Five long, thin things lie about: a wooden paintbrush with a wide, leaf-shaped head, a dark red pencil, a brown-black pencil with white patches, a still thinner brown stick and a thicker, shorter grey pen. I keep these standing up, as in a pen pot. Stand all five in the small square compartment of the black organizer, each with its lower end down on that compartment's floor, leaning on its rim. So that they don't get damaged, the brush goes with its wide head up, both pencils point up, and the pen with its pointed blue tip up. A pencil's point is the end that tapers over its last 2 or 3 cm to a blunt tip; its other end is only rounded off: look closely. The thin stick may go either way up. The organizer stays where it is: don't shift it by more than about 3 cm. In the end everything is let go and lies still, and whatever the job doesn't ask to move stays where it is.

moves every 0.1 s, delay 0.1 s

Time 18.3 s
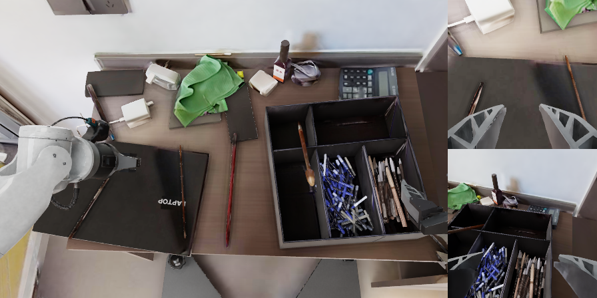C567 R576652300479559578597501525079e565637179 L433691325520593530597485482035e390611234

L473508499502513507500
L480507500502510505500
L484507500501507504500e495486505
L488508500501505503500e496488505
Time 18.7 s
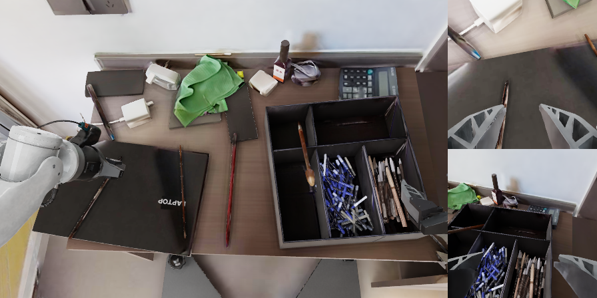C567 R576652300479559578597501525079e565637179 L424694325518594530593494464035e387606235

L488507501501504503500
L491506500501503502500
L492504500501503501500
L493504500
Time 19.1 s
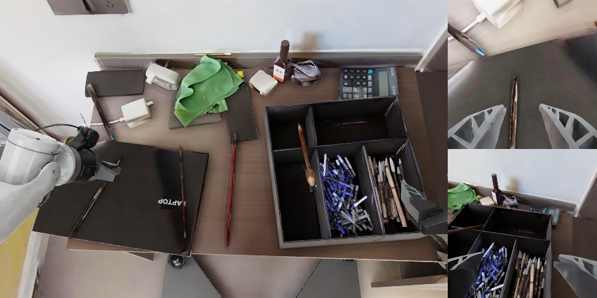C567 R576652300479559578597501525079e565637179 L420697325517594530591497458035e386603237

L493503501501501501500
L494503501501502501500
L495503500500502501500
L494503501500501501500
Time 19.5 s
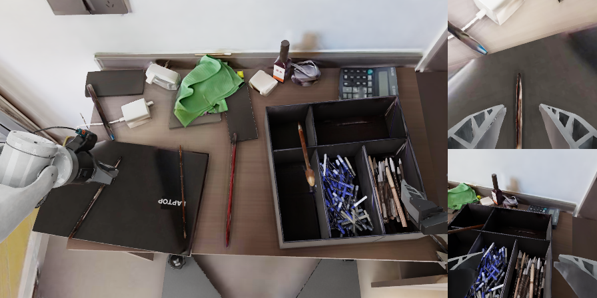C567 R576652300479559578597501525079e565637179 L418698324517594530589499455035e386603237

L497501501
Le499495503
Le499495503
L498499502
